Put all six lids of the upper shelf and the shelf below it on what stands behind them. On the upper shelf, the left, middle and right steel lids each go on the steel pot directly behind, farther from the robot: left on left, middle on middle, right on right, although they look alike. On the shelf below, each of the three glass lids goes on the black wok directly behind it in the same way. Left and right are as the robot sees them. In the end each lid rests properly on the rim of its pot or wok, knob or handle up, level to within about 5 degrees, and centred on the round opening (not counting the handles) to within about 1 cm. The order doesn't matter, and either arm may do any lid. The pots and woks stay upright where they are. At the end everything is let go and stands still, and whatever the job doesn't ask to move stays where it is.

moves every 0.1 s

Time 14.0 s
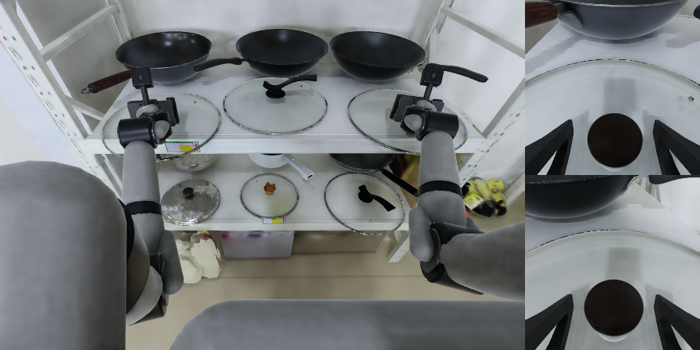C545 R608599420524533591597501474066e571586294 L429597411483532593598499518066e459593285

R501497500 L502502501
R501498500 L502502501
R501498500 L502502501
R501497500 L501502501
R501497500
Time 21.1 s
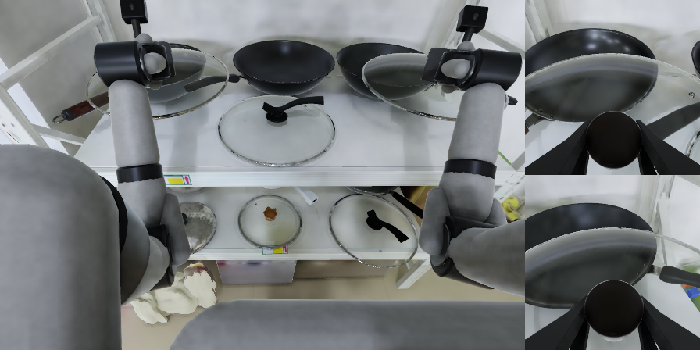C545 R608566410523533591597502475036e574583295 L439562405484534593599500517036e461586293

B519501500
B519501500
B519501500
B519501500
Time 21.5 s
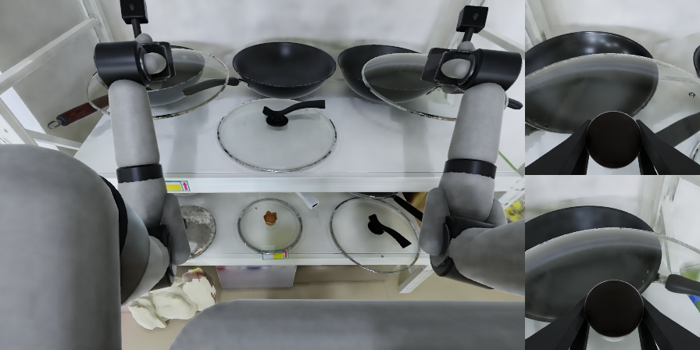C545 R608566410523533591597502475036e574583295 L439562405484534593599500517036e461586293

B519501500
B519501500
B519501500
B520501500
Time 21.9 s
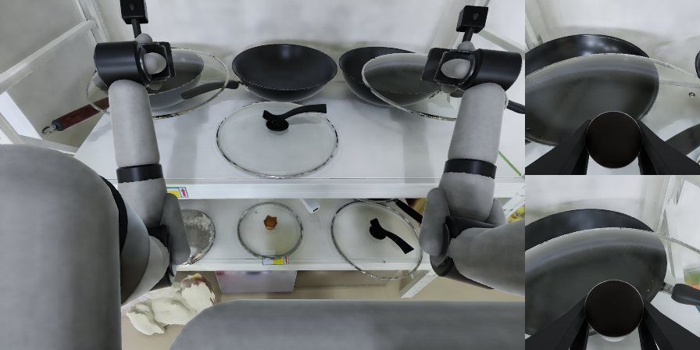C545 R608566410523533591597502475036e574583295 L439562405484534593599500517036e461586293

B520501500
B520501500
B519501500
B519501500
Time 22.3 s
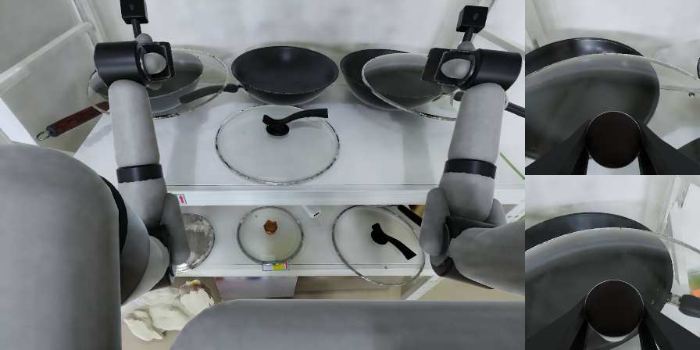C545 R608566410523533591597502475036e574583295 L439562405484534593599500517036e461586293

B519501500
B519501500
B520501500
B520501500
